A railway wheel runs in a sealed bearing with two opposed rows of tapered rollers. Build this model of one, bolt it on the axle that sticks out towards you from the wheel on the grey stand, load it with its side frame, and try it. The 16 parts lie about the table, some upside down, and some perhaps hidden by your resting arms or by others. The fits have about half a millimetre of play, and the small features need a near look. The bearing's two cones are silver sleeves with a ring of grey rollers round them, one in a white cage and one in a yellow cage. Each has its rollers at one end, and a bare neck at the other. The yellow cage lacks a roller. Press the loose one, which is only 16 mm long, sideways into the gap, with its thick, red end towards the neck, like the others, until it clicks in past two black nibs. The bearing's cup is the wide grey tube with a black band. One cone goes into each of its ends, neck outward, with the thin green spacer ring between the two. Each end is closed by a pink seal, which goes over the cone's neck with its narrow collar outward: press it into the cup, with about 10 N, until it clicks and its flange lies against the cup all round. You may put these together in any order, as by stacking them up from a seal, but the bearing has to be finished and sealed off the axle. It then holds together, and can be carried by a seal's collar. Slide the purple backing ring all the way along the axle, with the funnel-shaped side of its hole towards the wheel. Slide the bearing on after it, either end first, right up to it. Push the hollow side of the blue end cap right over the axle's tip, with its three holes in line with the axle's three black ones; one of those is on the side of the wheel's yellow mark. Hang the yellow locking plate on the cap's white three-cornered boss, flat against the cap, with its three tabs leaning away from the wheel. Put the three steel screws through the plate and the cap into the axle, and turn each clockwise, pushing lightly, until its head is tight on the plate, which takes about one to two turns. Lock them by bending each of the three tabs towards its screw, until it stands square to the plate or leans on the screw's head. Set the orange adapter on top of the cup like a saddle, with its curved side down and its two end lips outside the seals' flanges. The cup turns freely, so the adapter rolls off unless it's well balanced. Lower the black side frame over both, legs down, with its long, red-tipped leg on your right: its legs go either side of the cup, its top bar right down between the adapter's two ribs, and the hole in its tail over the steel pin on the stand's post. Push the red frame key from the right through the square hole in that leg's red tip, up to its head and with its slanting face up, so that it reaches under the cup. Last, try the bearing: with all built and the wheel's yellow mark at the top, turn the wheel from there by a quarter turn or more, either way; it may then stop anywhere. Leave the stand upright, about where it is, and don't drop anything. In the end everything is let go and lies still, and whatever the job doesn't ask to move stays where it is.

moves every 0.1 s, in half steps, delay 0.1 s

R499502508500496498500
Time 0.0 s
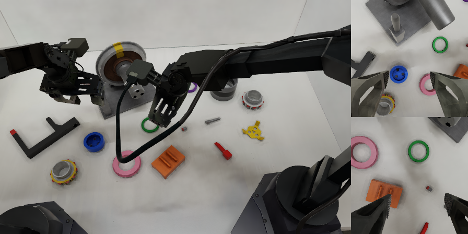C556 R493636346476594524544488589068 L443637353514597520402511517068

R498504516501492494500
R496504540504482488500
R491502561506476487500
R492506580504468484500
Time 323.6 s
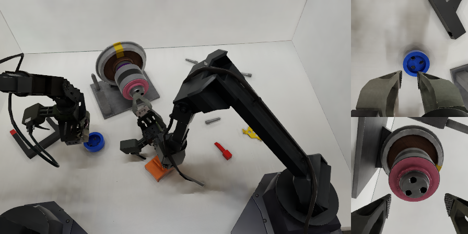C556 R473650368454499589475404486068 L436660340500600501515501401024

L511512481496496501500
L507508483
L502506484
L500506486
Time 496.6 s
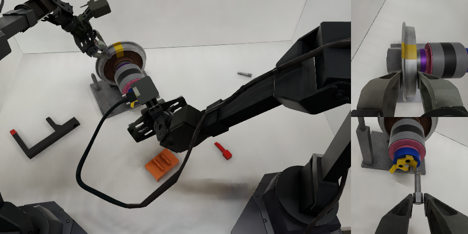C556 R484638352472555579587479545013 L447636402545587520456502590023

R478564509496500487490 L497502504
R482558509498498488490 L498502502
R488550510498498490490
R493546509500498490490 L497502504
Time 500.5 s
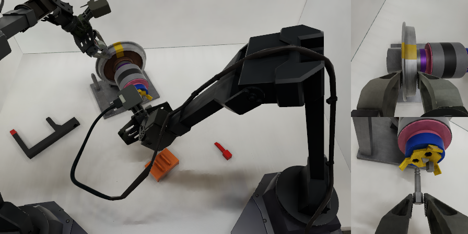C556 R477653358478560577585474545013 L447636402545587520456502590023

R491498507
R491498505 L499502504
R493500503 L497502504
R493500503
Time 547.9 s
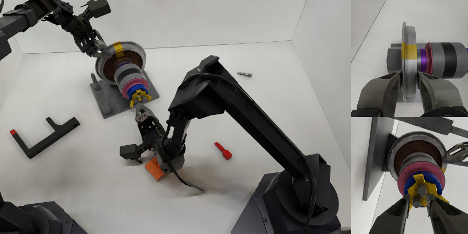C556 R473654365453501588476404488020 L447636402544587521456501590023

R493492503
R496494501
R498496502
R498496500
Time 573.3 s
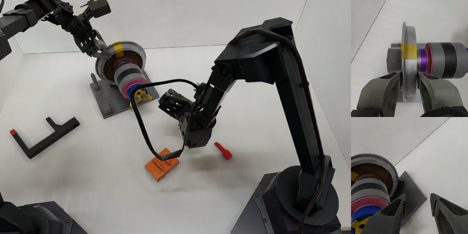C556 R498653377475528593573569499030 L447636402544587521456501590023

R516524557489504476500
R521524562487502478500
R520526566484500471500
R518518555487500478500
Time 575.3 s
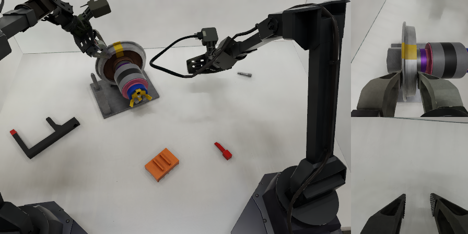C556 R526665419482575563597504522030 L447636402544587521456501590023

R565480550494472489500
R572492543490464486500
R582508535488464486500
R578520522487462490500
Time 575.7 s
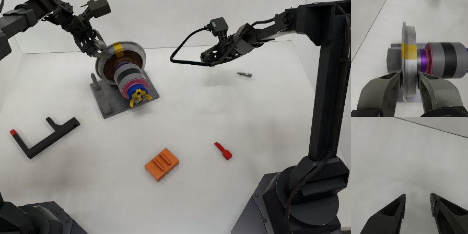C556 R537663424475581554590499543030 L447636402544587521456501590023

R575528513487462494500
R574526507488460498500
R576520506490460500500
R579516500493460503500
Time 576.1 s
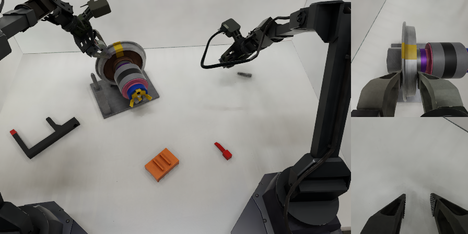C556 R548667424467585542577499564030 L447636402544587521456501590023

R580512496495462505500
R578506494498462510500
R578504492500460512500
R573500489504464513500
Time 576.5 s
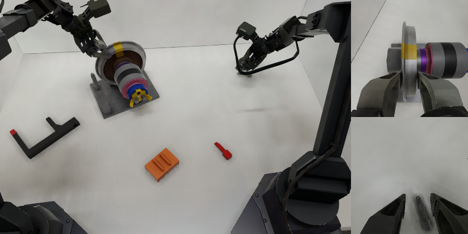C556 R560669422455585529557502582030 L447636402544587521456501590023

R562496489506470513500
R550496491504476511500
R531498499503488509500
R526496500503490507500
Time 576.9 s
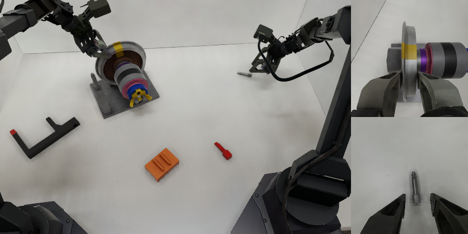C556 R571668419445581522540502592030 L447636402544587521456501590023

R522496499505488507500
R529496498505490507500
R529498498503492509500
R526498500503494507500
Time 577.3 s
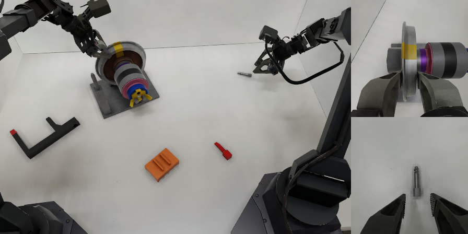C556 R573667418441579519532501595030 L447636402544587521456501590023

R520498501503494507500
R518498503503496507500
R520496501503496507500
R520496503503496505500
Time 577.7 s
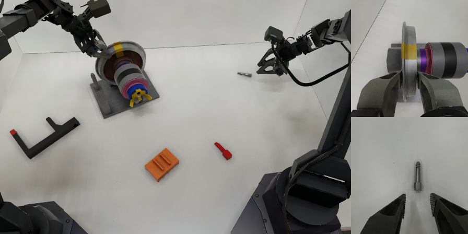C556 R575667417439577517528501596030 L447636402544587521456501590023

R516498504
R511500506
R507500507
R507500507
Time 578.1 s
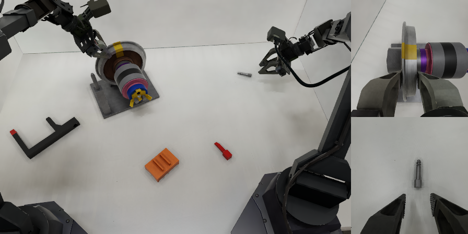C556 R576667416438577517526500596030 L447636402544587521456501590023

R507500505
R505500505
R508500503
R504500503
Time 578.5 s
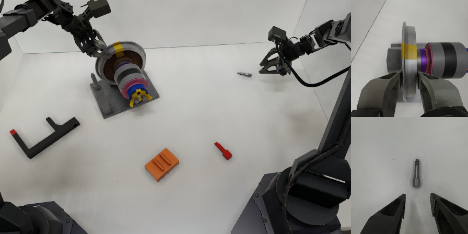C556 R577667417437576518527500596030 L447636402544587521456501590023

hold
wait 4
R494504501500502502500
R492510501
R483522504502504502500
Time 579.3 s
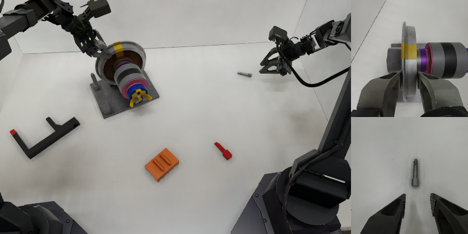C556 R577667418437575518528500596030 L447636402544587521456501590023

R475532502500506502500
R476526496498506502500
R470528495
R470528495
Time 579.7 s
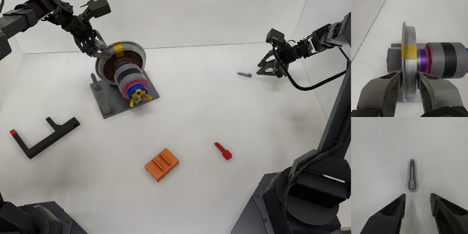C556 R576670419437575522531499595030 L447636402544587521456501590023

R472530496
R476520496
R479518495
R480518497
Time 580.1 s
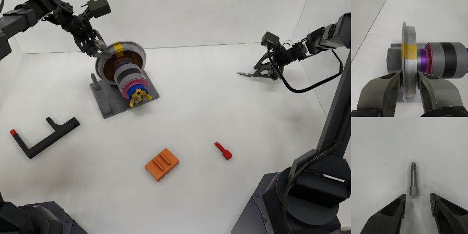C556 R573674419437575521532499595030 L447636402544587521456501590023

R481520495
R478518497
R480514499
R482512499
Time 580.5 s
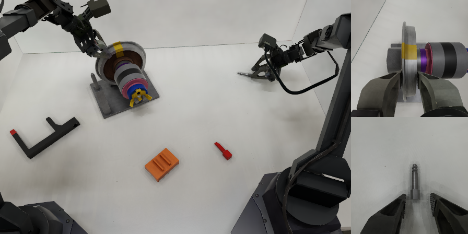C556 R571676419437575521532500595030 L447636402544587521456501590023

R486510498
R490506498
R492504499
R492502499
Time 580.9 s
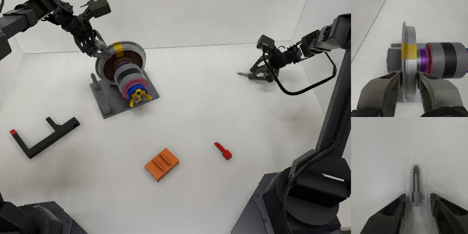C556 R570677419437575521532500595030 L447636402544587521456501590023

R492502499
R492502499
R492502499
R494502497
R496502497
hold
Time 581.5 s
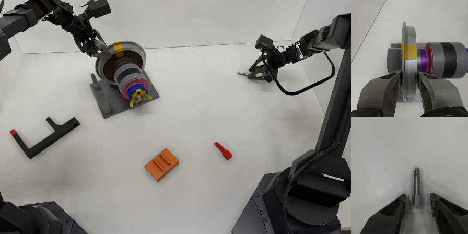C556 R569677420437575521531500595030 L447636402544587521456501590023

R501502496
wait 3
R498502498500502502470
R500502500500502502470
R502500500500500500485
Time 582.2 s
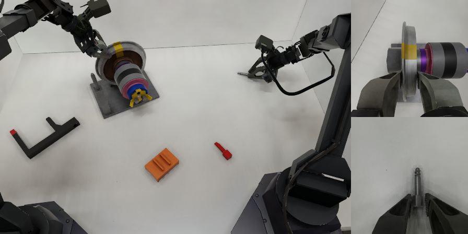C556 R569677419437575521531500595013 L447636402544587521456501590023

R502500500500500500488
R502500500500500500488
R502500500500500500488
R500482500
R500464500
R500448500
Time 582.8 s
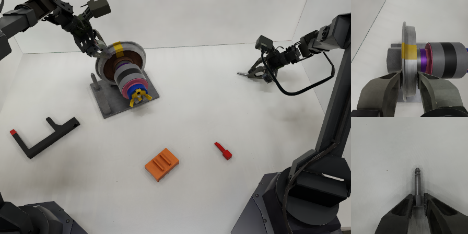C556 R569677418436575520531501595013 L447636402544587521456501590023

R501434504
R501444506
R501462508
R501476506
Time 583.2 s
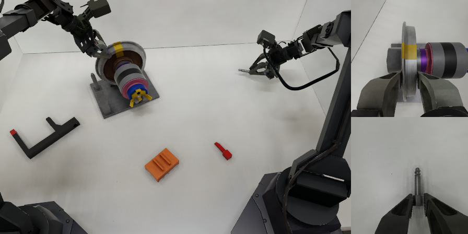C556 R569671418436575519531501595013 L447636402544587521456501590023

R501476506
R501476506
R501476508
R499482506
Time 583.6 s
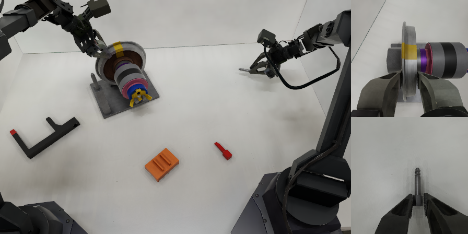C556 R569670419437575520531501595013 L447636402544587521456501590023

R499490504
R500494502
hold
hold
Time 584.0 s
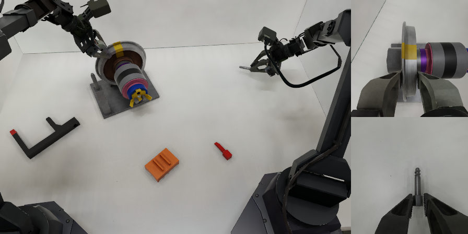C556 R569669419437575521531500595013 L447636402544587521456501590023

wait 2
R488494500
R477488503502502500490
R451480501502506500490
R431472500502508498490
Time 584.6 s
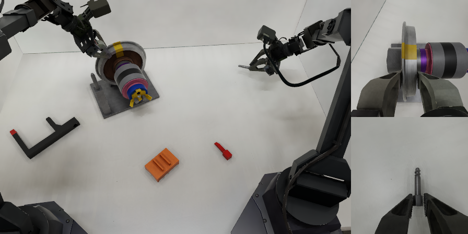C556 R566667419437574522533500594013 L447636402544587521456501590023

R437472501
R436472496502504500490
R435474490500508500490
R429472489500510500490
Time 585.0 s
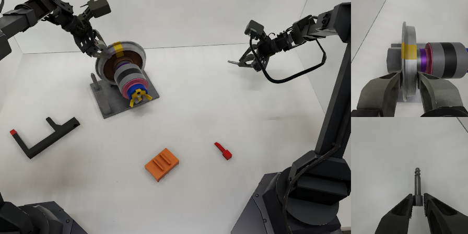C556 R556662419438574525536499593013 L447636402544587521456501590023

R447480492
R448480486502506500490
R446478480500508500490
R433472478500510500490
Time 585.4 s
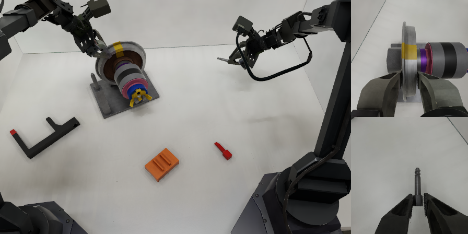C556 R546656417439574529541498591013 L447636402544587521456501590023

R446482482
R447484478500506500490
R448482470500510500490
R441478465500512500490
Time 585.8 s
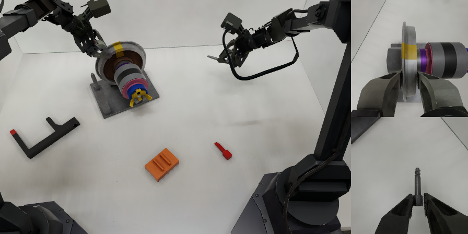C556 R536651413441574533547498588013 L447636402544587521456501590023

R452486472
R456488467498506500490
R455488461498510500490
R446480453500512500490
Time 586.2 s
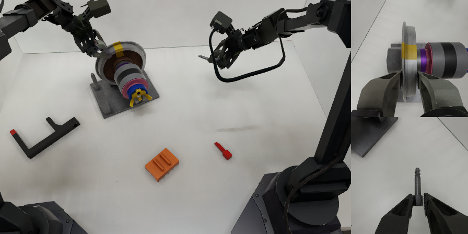C556 R527646407443574536552498586013 L447636402544587521456501590023

R457490465500506500490
R457492465500508500490
R455492463500512502490
R442486457500514502490
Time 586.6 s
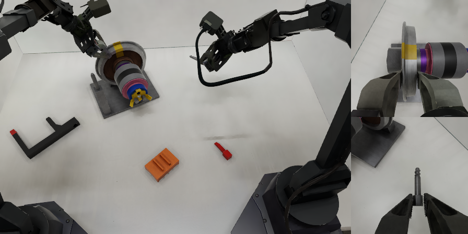C556 R520642401444573540556498583013 L447636402544587521456501590023

R434484454502514502490
R435488452502514502490
R436488456504514503490
R460498472502510500490
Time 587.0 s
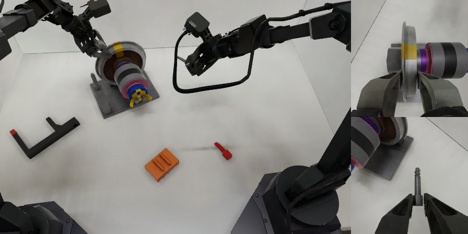C556 R507636393446570547564497577013 L447636402544587521456501590023

R463502464500512500490
R462500456498516502490
R450494444498516502490
R464502458498510500490
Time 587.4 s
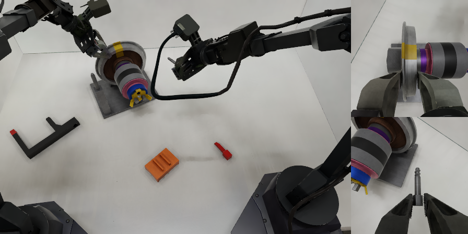C556 R500634387448568552570498572013 L447636402544587521456501590023

R473506453498510498490
R480508444496514497490
R472506429496516497490
R477510450497510495490
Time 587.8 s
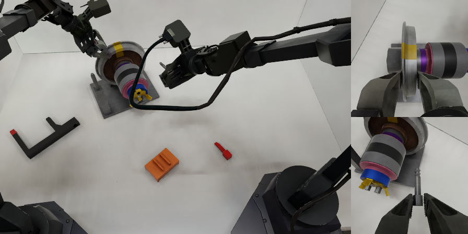C556 R495631377451567556575501566013 L447636402544587521456501590023

R492514448493512493490
R501516439491516493490
R498518421491516493490
R495518443493508493490
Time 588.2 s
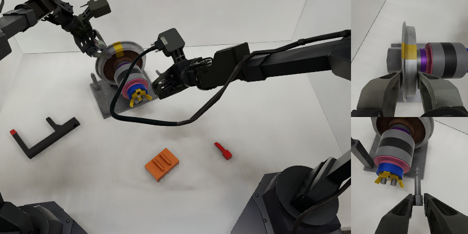C556 R492630365457569558582502558013 L447636402544587521456501590023

R498526445493510491490
R507534440492516489490
R502532444494510489490
R483544465496508489490
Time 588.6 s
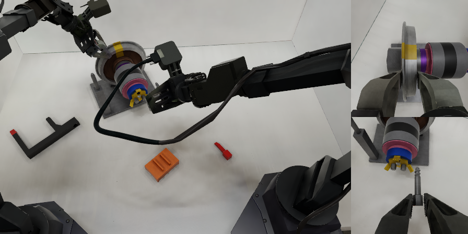C556 R492631356462572558586503551013 L447636402544587521456501590023

R470558487496510489490
R474554498498506488490
R469546507502500490490
R469544516503500492490
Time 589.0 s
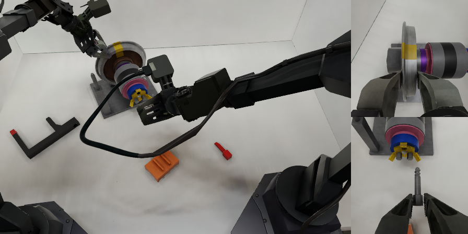C556 R488637352467574558589503546013 L447636402544587521456501590023

R469544518503498492490
R472540514503496492490
R474534512501496492490
R478534511501498494490
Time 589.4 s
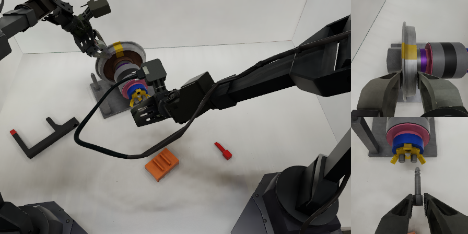C556 R484642354469574559589502545013 L447636402544587521456501590023

R480530509503498494490
R485530508503498494490
R483528506501496494490
R483530507501496494490
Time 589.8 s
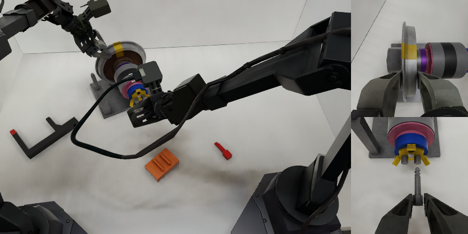C556 R483644355469574559590503544013 L447636402544587521456501590023

R487526506501496492490
R491522507503496492490
R495520505503498494490
R495518503501498494490
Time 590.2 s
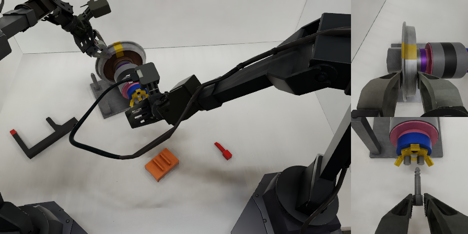C556 R481645356468574559589503545013 L447636402544587521456501590023

R495518503501498494490
R495518503501496492490
R498514502503496494490
R496506501
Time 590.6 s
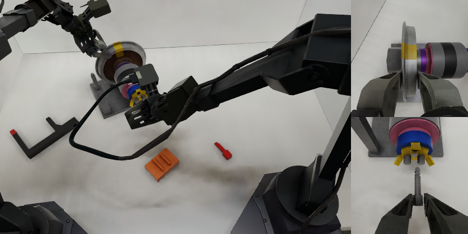C556 R481647356470575559589501545013 L447636402544587521456501590023

hold
hold
hold
hold
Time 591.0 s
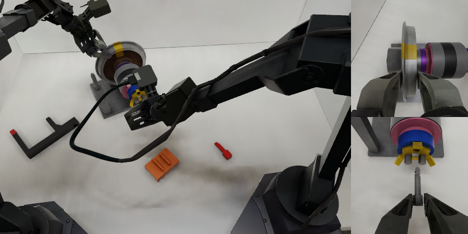C556 R481648356470575559589500546013 L447636402544587521456501590023

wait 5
R497500508
R492500513
R494502513
R496500516498502500490
R497498518
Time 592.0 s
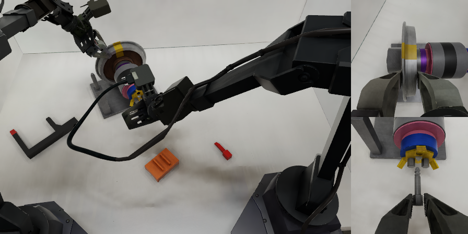C556 R479647357469575559589500546013 L447636402544587521456501590023

R497500522
R497500520
R497500518
R500500514
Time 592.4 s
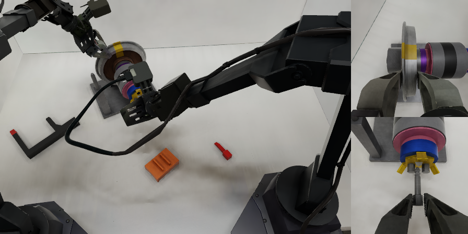C556 R477648359469575559589500546013 L447636402544587521456501590023

R500500510
R505502509
R505500507
R503498507
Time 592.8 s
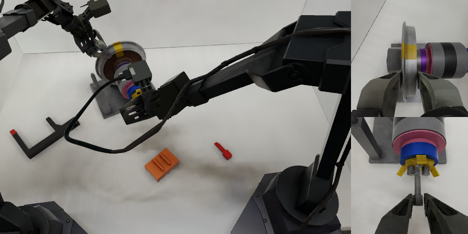C556 R477648360470575559589500546013 L447636402544587521456501590023

R505500507
R503500505
R501498504
hold
